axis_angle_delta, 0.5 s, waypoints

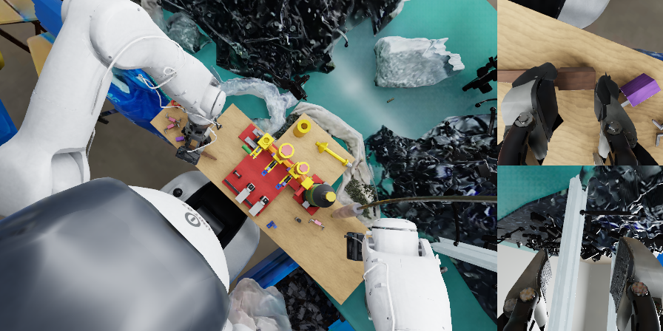R 415 -425 285, 27 -48 -83, 76 64 -12, 51. L 215 207 71, -51 -8 -86, -34 93 12, 29. Camera 241 -31 985, 6 6 -100, 69 -73 0

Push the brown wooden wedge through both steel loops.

right position: 0.0 0.0 0.0; rotation: 0.91 -0.41 0.07 0.1; gripper: 5.1
left position: 0.1 -0.2 3.0; rotation: 0.00 -0.01 1.00 1.1; gripper: 0.0
